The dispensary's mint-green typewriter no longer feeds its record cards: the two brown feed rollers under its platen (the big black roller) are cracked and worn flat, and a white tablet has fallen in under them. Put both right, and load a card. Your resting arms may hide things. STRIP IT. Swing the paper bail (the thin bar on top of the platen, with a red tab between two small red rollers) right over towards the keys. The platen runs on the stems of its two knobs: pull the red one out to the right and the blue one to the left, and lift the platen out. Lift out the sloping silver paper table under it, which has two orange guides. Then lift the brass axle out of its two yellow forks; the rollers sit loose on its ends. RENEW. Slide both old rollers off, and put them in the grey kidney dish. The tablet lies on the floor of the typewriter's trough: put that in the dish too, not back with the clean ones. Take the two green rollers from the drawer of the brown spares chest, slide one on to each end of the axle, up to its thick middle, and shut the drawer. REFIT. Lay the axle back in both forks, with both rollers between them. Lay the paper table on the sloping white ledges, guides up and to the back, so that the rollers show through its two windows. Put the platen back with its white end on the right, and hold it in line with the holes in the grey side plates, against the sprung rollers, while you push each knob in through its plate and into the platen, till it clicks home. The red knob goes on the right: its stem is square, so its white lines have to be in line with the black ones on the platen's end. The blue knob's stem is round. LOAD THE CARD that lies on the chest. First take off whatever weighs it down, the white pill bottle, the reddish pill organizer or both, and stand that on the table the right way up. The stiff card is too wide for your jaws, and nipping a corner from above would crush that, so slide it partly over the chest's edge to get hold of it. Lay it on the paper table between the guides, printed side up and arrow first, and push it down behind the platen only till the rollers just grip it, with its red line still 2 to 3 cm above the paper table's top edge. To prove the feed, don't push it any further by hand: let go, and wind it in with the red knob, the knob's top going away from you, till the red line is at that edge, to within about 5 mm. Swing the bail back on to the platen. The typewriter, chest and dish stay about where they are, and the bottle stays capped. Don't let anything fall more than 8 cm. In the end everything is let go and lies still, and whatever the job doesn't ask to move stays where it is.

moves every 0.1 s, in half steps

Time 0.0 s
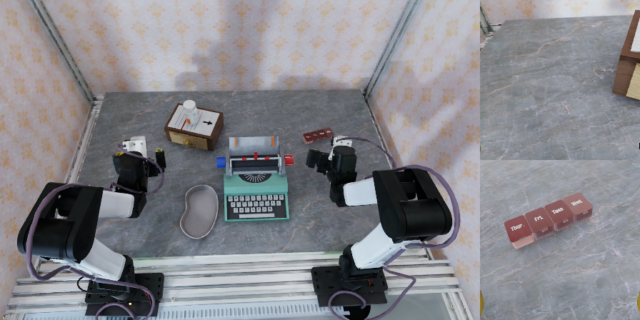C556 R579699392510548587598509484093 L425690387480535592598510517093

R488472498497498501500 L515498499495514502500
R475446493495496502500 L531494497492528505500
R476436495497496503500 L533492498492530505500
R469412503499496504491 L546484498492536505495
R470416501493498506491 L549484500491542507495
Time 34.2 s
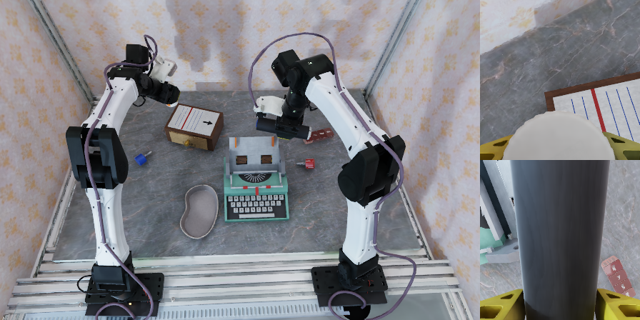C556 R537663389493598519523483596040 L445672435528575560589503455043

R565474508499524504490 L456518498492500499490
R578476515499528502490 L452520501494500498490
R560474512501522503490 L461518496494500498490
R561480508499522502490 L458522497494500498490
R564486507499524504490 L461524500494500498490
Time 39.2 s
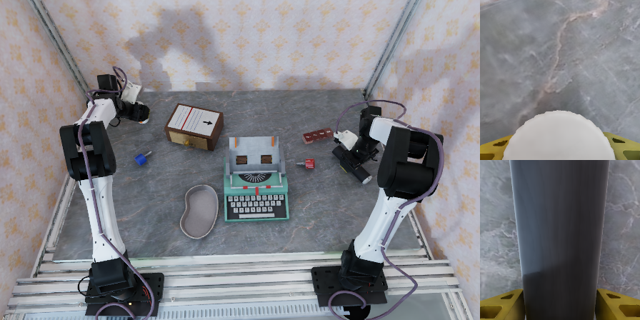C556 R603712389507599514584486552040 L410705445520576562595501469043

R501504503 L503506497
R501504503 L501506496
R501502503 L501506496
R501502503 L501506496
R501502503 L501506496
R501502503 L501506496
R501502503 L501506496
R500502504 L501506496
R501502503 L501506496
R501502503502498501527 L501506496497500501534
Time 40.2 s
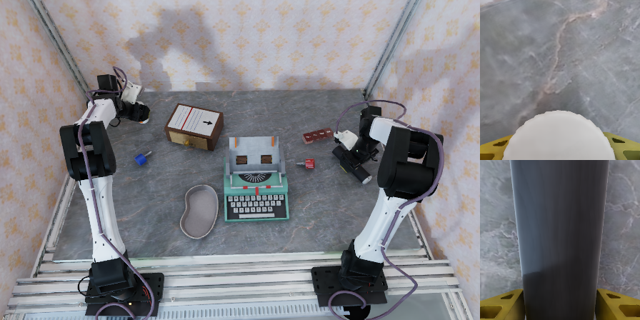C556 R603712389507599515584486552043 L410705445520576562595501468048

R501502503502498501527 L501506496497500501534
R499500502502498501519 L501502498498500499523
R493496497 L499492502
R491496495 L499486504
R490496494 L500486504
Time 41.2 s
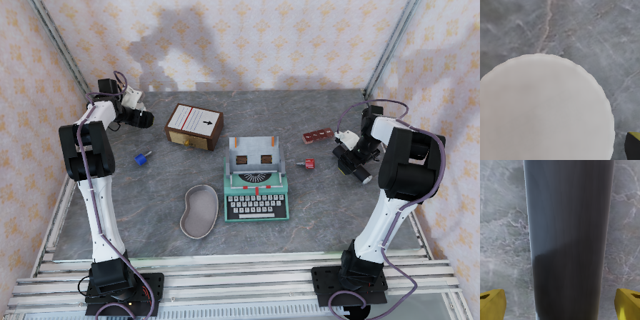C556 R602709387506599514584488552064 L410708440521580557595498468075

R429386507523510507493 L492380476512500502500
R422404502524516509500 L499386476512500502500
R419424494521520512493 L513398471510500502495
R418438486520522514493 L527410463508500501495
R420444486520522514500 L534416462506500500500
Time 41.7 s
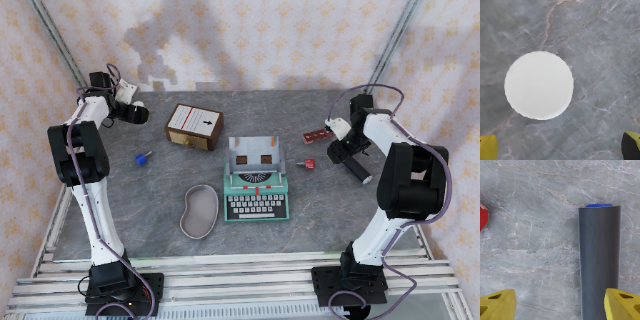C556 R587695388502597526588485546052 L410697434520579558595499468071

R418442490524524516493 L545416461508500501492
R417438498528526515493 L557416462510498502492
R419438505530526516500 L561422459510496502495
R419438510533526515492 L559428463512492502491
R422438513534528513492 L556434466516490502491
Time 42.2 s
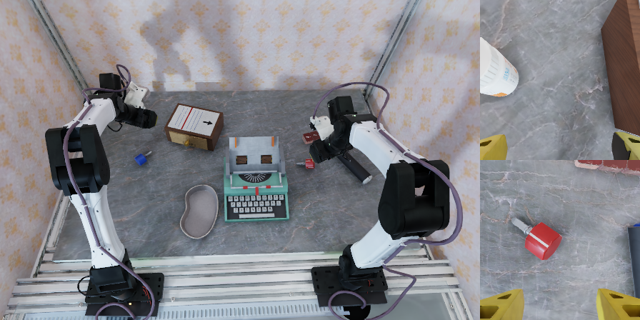C556 R569689385496593535592490537041 L422692424522581555594497466058

R425440512534528513500 L550438470516490502495
R427440513535530514500 L551444473518490503491
R428440513537532514500 L552446477520488503492
R430438514538534512500 L550452476520488503495
R429438518539534515500 L552456477521488502500
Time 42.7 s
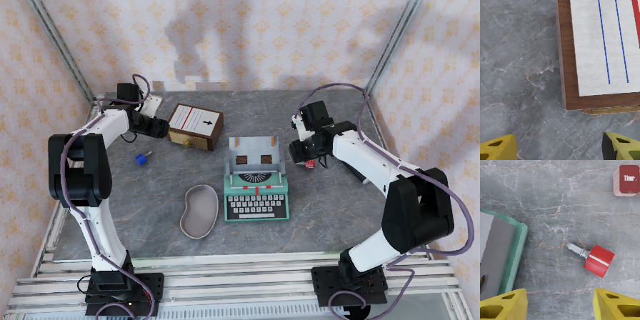C556 R551685383494588547596492527039 L435693413521582554594497467048

R428440520541534516500 L548458480521488502500
R431442518541534516500 L546462481522488500500
R430446520543536516500 L550470481522488500500
R428448526542536518500 L551478479522486500500
R441456526538534517500 L544476487522486500500
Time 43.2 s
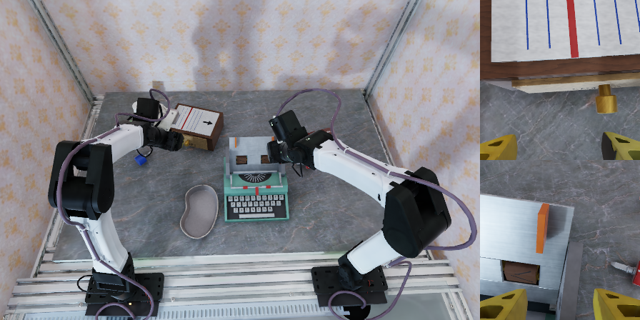C556 R534681382494580560599496516039 L448699404520582553595498467047

R468474539531530514500 L543484495522486500500
R490488548524526509500 L536486505524486499500
R502488546521522508500 L528482511524488499500
R504488540518516505500 L521484523522488498500
R503486536518514505500 L514484535522488498500
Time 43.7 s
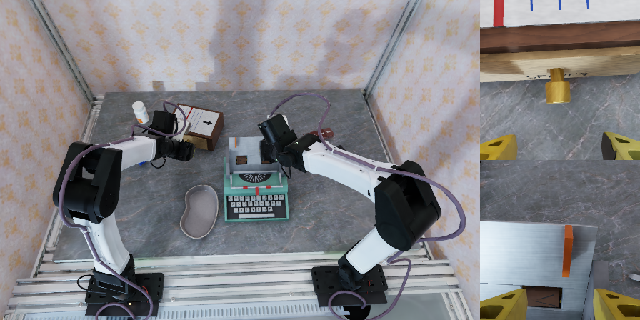C556 R530682386495576565600499509039 L455704400519581556595499469047

R506488534516512504500 L511492538520488497500
R507490531514512503500 L507502531514490497500
R509492533512512502500 L504506527511492498500
R509494533513510501500 L503500527511492498500
R509496533513510501500 L502496529513494499500
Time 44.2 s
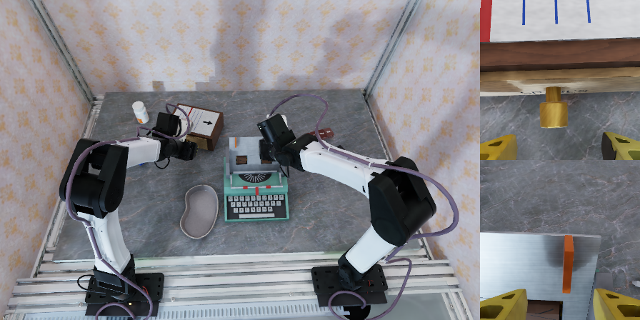C556 R530685388496575566600499507039 L457707403519580558596499471047

R506492534514510503500 L503494531513494499500
R506492534514508503500 L505492532513494501500
R507494533512508502500 L504492534513494501500
R506492528511508500500 L504484534513494499500
R504488523511506500500 L503474536516494498500
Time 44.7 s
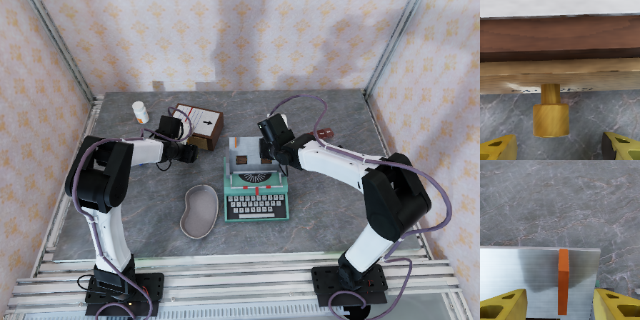C556 R530687391497575566600500505039 L457712403518581556596499471047

R503484520511506500500 L503466536516494498500
R503482520512506502500 L503464536516494498500
R503482520512506502500 L504464534516494498500
R503482520512506502500 L504466534516494498500
R504484517511506500500 L504470529513494499500
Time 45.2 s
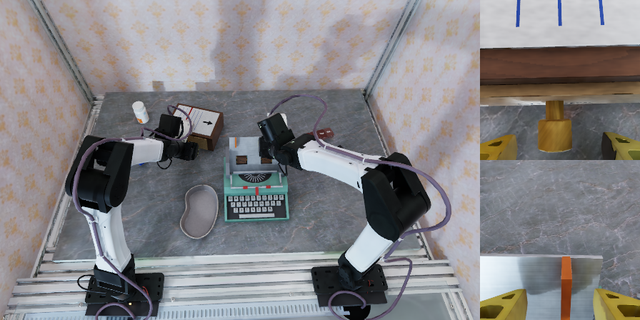C556 R530686392496573568600501505039 L457709406518579559596500472047

R506488513507504498500 L501478520511496500500
R505492508 L500486511506498500500
R502496505 L499494502
R501496503
hold
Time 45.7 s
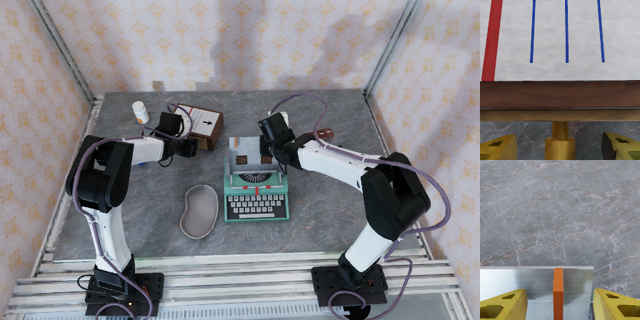C556 R531685393498571570600500503039 L457708408517576562596501473047

hold
hold
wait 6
R497498501499500502461 L501498498500500500460
R497498501499500502461 L501498498500500500460
R497498501499500502484 L501498498500500500480
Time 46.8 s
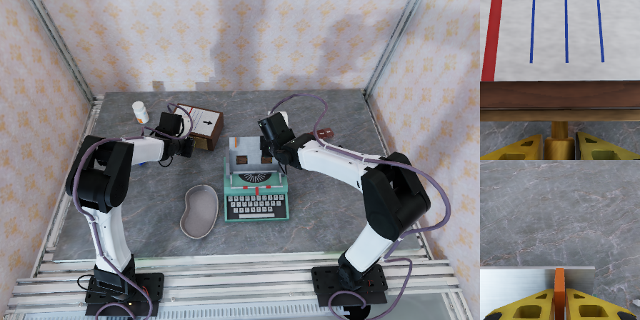C556 R531685393498571570600500503005 L457708408517576562596501473016

L501498498500500500492
L501498498500500500492
L501498498500500500492
R497478490
R495458479
R495430481
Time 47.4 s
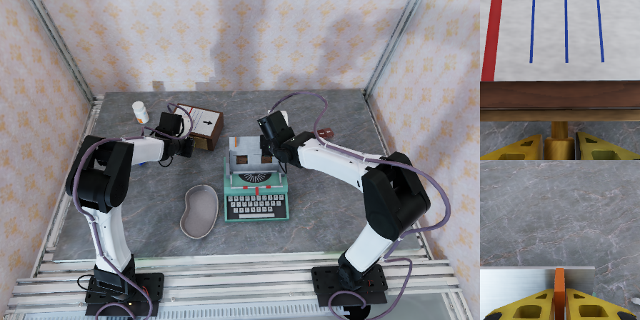C556 R530684393499573569600499503005 L457708408517576562596501473016

R498406482
R501410485
R505400487507500503496
R510396485506500502496
R509402486
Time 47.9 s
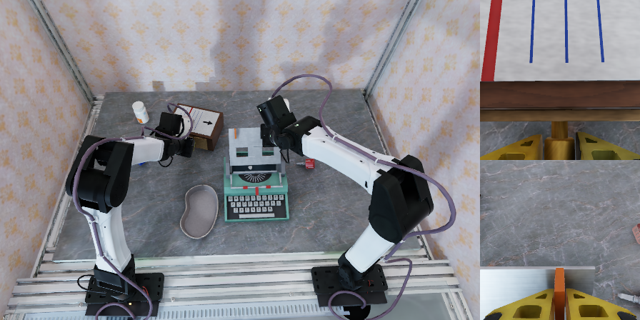C556 R530671393499574568600498503005 L457708408517576562596501473016

R529402481498492499496
R549408472487482495496
R555420470483478494496
R564436462478472491496
R565456452470462489496
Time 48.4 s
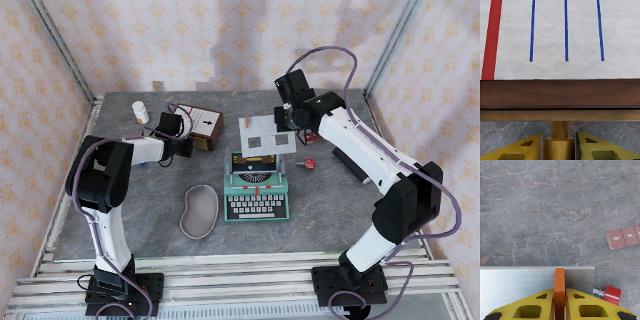C556 R540658393498579561599494510005 L457708408517576562596501473016

R570486446464456488496
R573504443462452488496
R565528442460452487496
R556540442461450489496
R532532455470458495496
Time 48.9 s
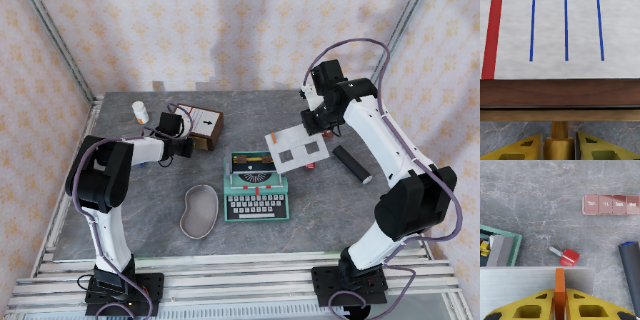C556 R557660387497591542594489531005 L457708408517576562596501473016

R530542460472460496496
R531558463470460495496
R533564464468464494496
R537580460466466493496 L495500490
R534592455464466495496 L488500480
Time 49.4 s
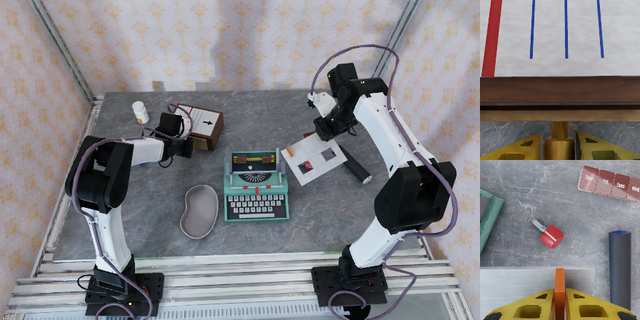C556 R567668385497596529587488548005 L457708407516577562596501474016

R536600452464466495496 L485500473
R520576458470474499496 L487500482
R516576463474476501496 L487500482
R515578467477476500496 L486500482
R523594464475476499496 L486500475
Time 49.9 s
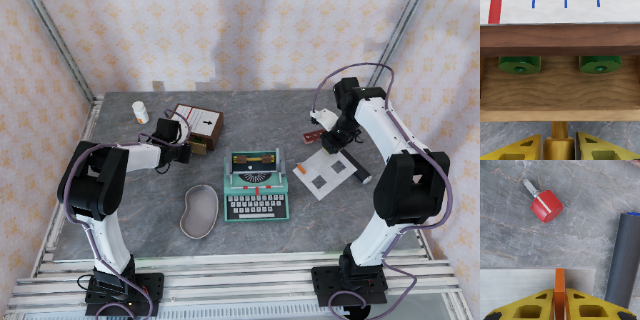C556 R574681382499599515579492560005 L456707401516577562597501474016

R516578470478482500496 L487500482
R515580472480482501496 L487500484
R516582474481482499496 L487500482
R522596470479480498496 L485500477
R516580470479484498496 L489500485
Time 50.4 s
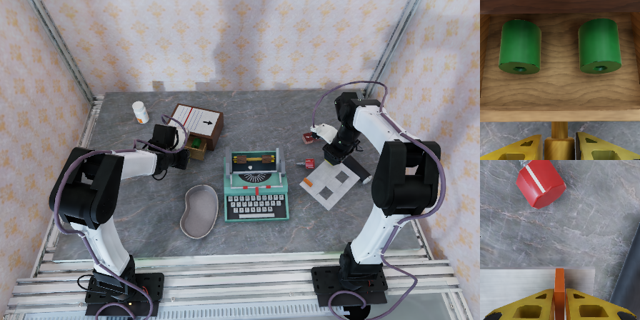C556 R579695380500600506573496568005 L454707395516577562597501474016

R511576470483486500496 L487500482
R509570471485488499496 L486500480
R508570469485490499496 L485500477
R506568468485492499496 L484498475
R501558468487494499496 L485500477
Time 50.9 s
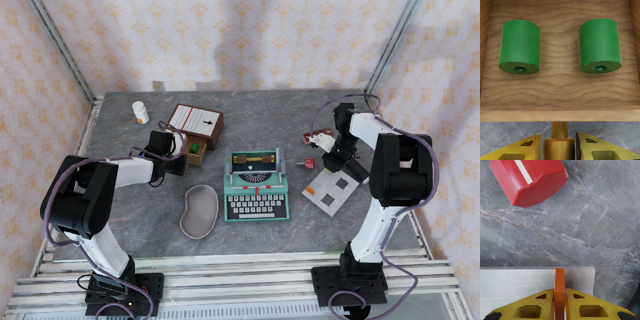C556 R581706380501600503570497572005 L452707389516577562597501474016

R501550470489496500496 L484500479
R499540470489498502496 L489500489
R498536467489498502496 L490500494
R497534464487498501496 L489500496
R497536463487498501496 L488500493
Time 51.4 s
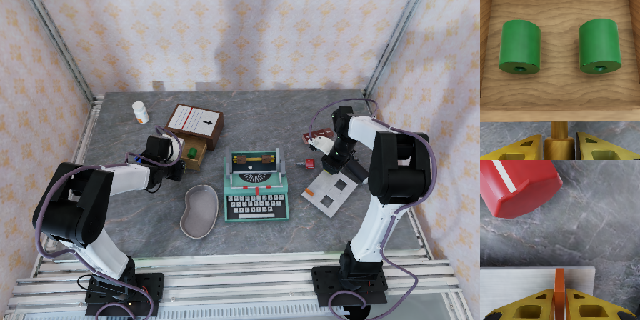C556 R582709381501600505569496572005 L451707385516577562597501474016

R496538460485498501496 L488500491
R496538460485498501496 L488500491
R496534460485498501496 L490500494
R496528460487498501496 L491500501
R496524460487498501496 L493500506
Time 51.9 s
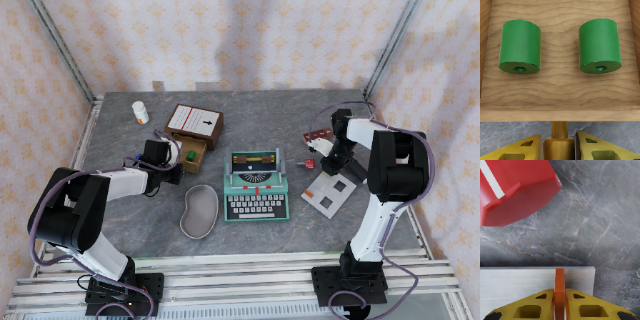C556 R582712382501600505569496572005 L451707382516577562597501474016

R497522458486498503496 L493498506
R496520460484498502496 L495498507
R495520457484498502496 L495500507
R495518462487498501496 L495498507
R497512469489500502496 L498498506
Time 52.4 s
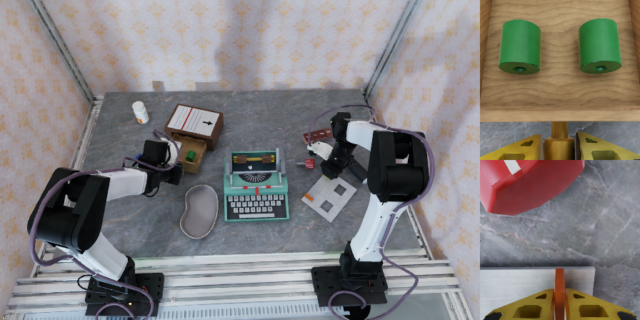C556 R582714378501600501569498572005 L450707382516577562596501474016

R497506480491500501496 L500498506
R497502490 L500498506
R498500493 L500498506
R498500493 L500498506
R498500495 L502498505
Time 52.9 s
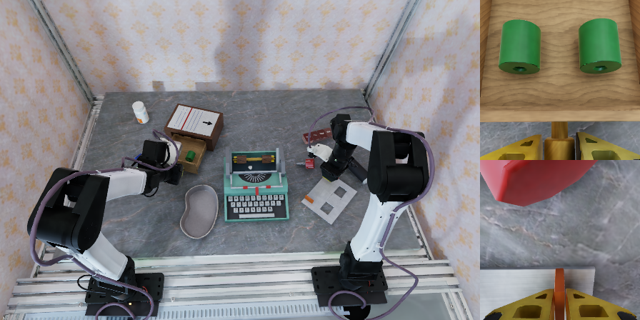C556 R582715377501600500569500573005 L450707382517577562596501473016

R498500495 L502498505
R498500495 L502498505
R498500495 L502498505
R500500496 L500498504
R500500494 L500498504
R500500496 L500498504
R500500496 L500498504
L500498504
L500498504
L500498504
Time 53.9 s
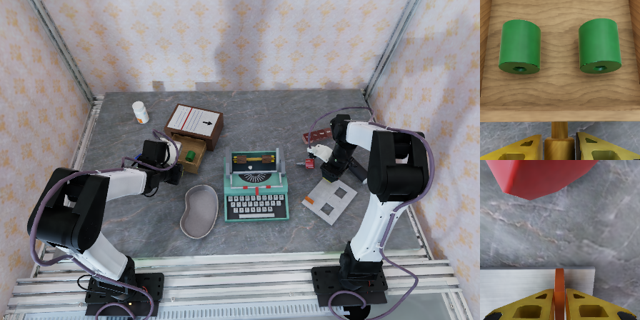C556 R582715376501600498569501573005 L450707382517577562596501473016

L500498504
L500498504
R499500502502500501528 L500498504
R499500502502500501528 L500498504
R500500506504500500520 L500498504
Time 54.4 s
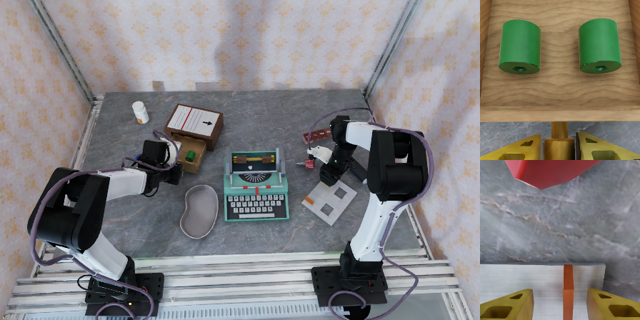C556 R582715375501600495569503572031 L450708382517577562596501473016

R499498515508500501500 L500498504
R501496515509500499500 L501496503
R501498515509500499500 L501496503
R501474515509500499500 L501496503
R501452513508500501500 L500496504
R491424512506496500500 L501496503
R482396514506494500500 L501496503
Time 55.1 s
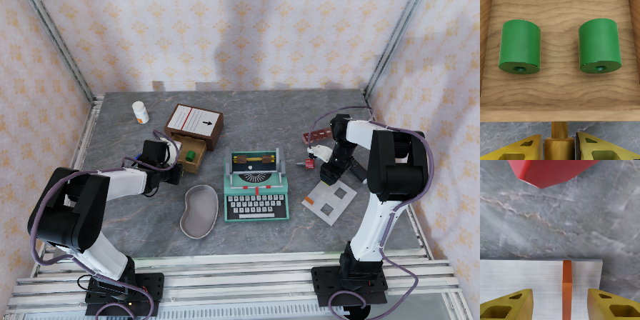C556 R582712375501600495569503573031 L450708382517577562596501473016

R458372516508486501500 L501498503
R434364509506478500500 L501498503
R414368501502470501500 L501496503
R406378494500468500500 L501498503
R412398490498468499500 L501498503
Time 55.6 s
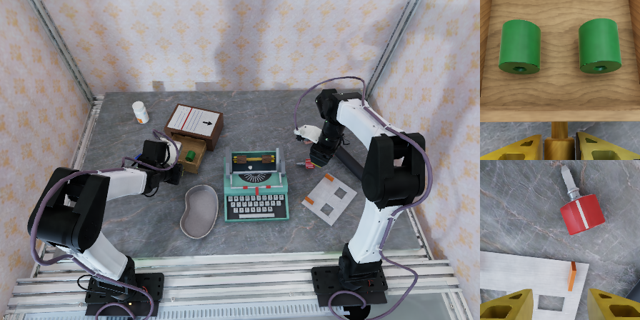C556 R567691381501600501556499583031 L450708382517577562596501473016

R418416486498470499500 L501498503
R428434485496474500500 L501498503
R429448490494472498496 L501498503
R424460497494470498500 L501498503
R420472497493468497500 L501498503
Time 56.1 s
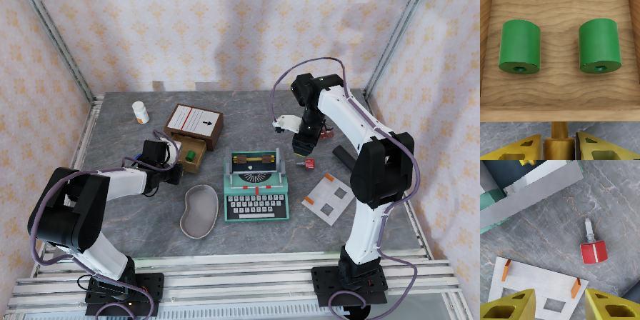C556 R550680382500600502539498592028 L450708382517577562596501473016

R418480496493468497500
R418482496494468498500 L501498503
R422484498496468499500
R419496499496466499500 L501498503
R421508500496466499500
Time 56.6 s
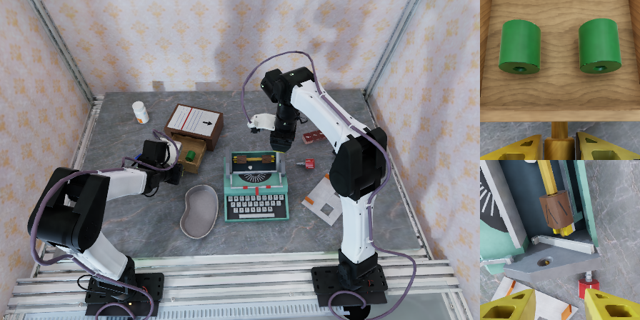C556 R533678384500600502520498598028 L450708382517577562596501473016

R425516499496468499500 L501498503
R448514497497476497500 L501498503
R458514499496482499500
R466512500498484499500
R467514502500484500500
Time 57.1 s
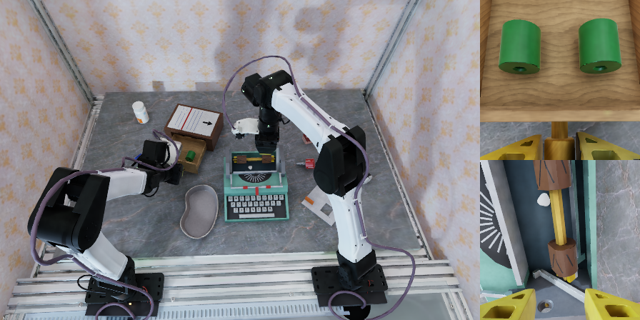C556 R523682384500600500507500600028 L450708382517577562596501473016

R468516500498486499500
R469514503500486500500
R473510504502488501500
R475508503502490501500
R474506505504490501500
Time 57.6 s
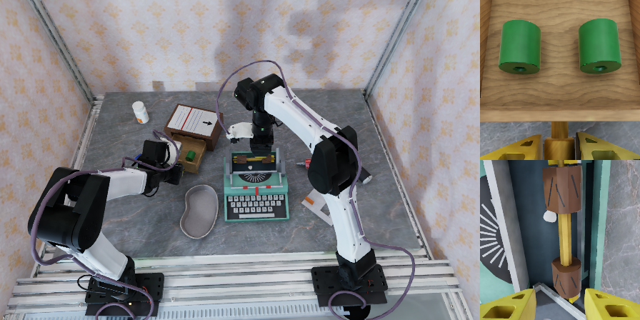C556 R519685384501600499501501600028 L450708382517577562596501473016

R471508508504490501500
R473510509504490501500
R477506510504492501500
R484502509504494501500
R486498509505496504500
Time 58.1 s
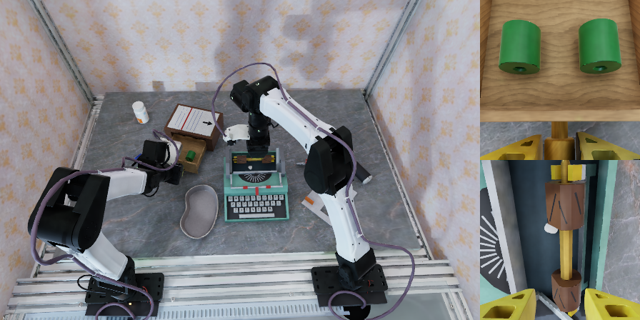C556 R517686384502600498499502600028 L450708382517577562596501473016

R488496508505496504500
R488496508504496501500
R488496508504496501500
R489498506
R493502502
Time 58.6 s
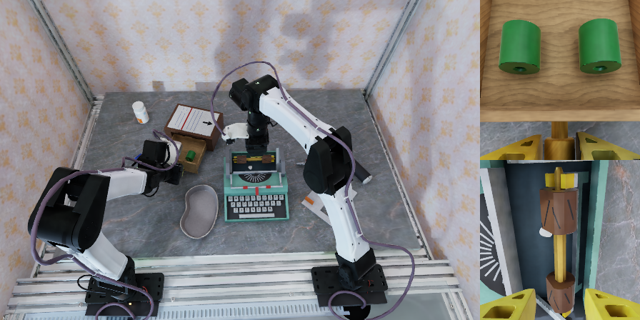C556 R516685385500600500498500600028 L450708382517577562596501473016

R498504499
R499502502
hold
hold
hold
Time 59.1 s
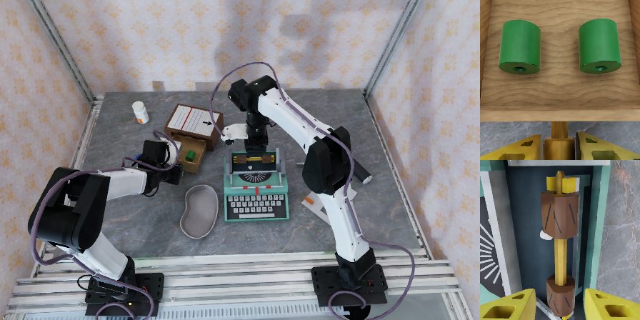C556 R516686385501600500497500600028 L450708382517577562596501473016

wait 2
R506520502
R507538503
R509546504
R507542503
R506530507
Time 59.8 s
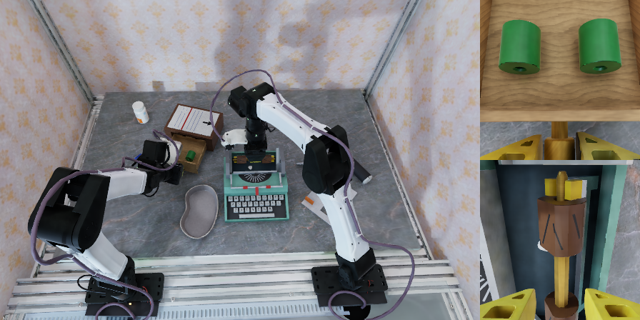C556 R516693385501600499496501600028 L450708382517577562596501473016

R505528504
R507516503
R506510502
R507510503
R509514499
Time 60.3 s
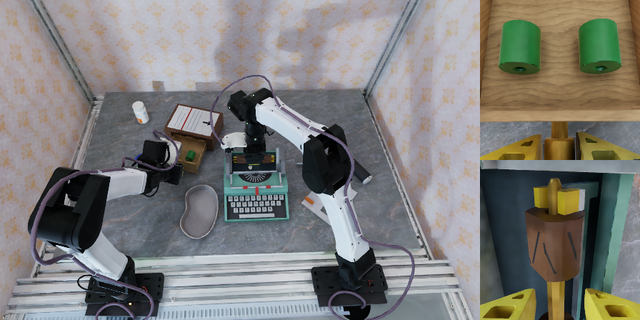C556 R515697385501600500496500600028 L450708382517577562596501473016

R511516498
R510514497
R509508499
R509502499
R509500499
R509500499
R509500499
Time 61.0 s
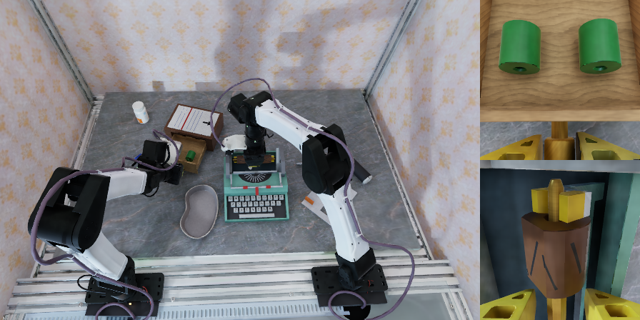C556 R515699385501600499496501600028 L450708382517577562596501473016

R511500500
R509498499
R507496498
R506494502
R502490505
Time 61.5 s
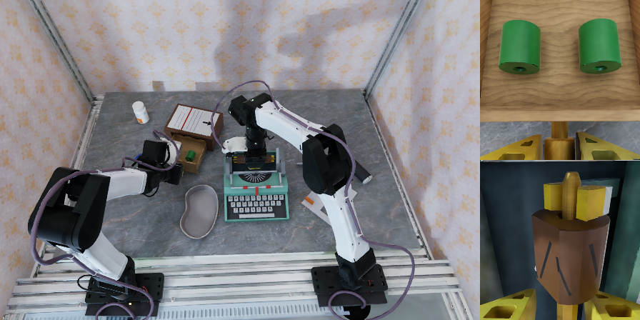C556 R516701384502600498496502600028 L450708382517577562596501473016

R502490505
R502490505
R502490505
R502490505504502501472 L500498500500498500529
R503492503502500501472 L500498500500498500529
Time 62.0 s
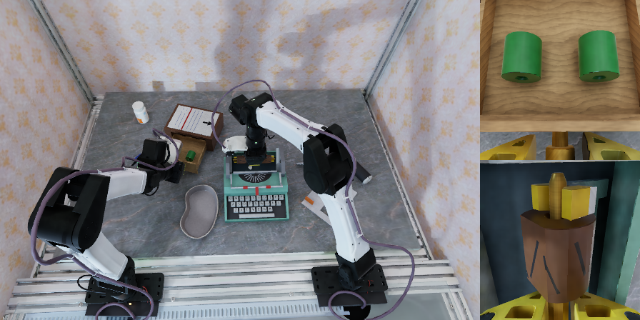C556 R516700385501600499496501600010 L451705385518573566596501473033

R503492499500500500490 L498506493496498500520
R501494498500500500492 L489534466481498504500
R501494498500500500492 L489544457477498504500
R499494497500500500492 L489542457479498505500
R497484486 L487522450479498505500
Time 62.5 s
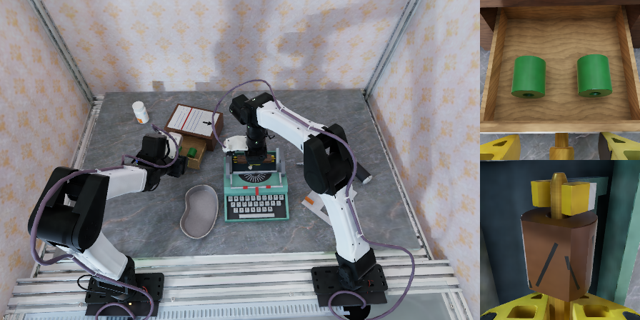C556 R516700385501600499496501600009 L451702388518570569596501473043

R495472474500498500492 L484502440479498505500
R496442473504498501492 L479476438478494502500
R498416478506498500492 L474460439476488501500
R488406470507494498492 L470474450465476502495
R479406460507490498492 L466484466457466501495
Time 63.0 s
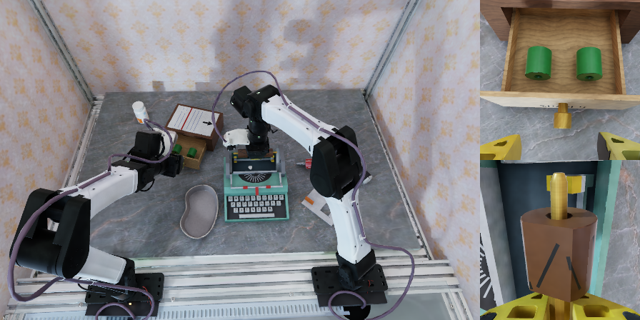C556 R516689384498600505495494600009 L449692383515574566598499478041

R479436460503492497492 L469502475463472501500
R466466444500486496492 L468514471461472500495
R453488437500482496492 L466528466459470501495
R440498428500476496492 L467520470459468501500
R433502418501472498492 L466514476461466502495
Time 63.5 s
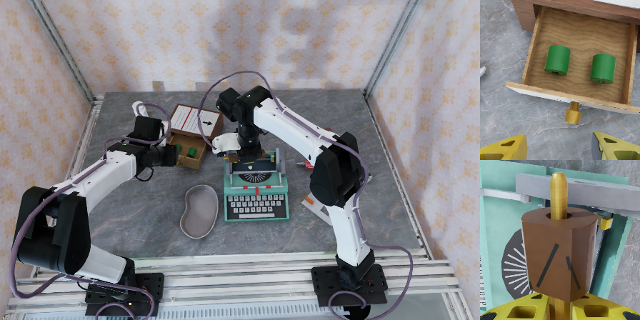C556 R507682374498600508483492598009 L446687383508581559600494494034

R435504419503470499492 L463514473459466501495
R436506426504470501492 L462516470459466501500
R431506433506468502492 L463516469457466501500
R428506436506466502492 L463514469456466502500
R431508439506466502492 L464514467456466502500
